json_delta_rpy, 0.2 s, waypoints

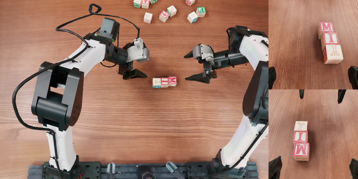R 359 -164 92, 0 84 -54, 100 -1 -1, 81. L 371 -5 76, -8 -81 -58, -100 5 7, 81. Camera 28 30 877, 30 0 -95, 0 -100 0

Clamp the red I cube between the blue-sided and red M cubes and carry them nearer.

{"right": {"position": {"x": 0.7, "y": -1.8, "z": 0.3}, "rotation": {"roll": 0.1, "pitch": 0.0, "yaw": 0.0}}, "left": {"position": {"x": 2.1, "y": 2.8, "z": 0.4}, "rotation": {"roll": 0.0, "pitch": 0.1, "yaw": -0.1}, "grip": 0.90}}
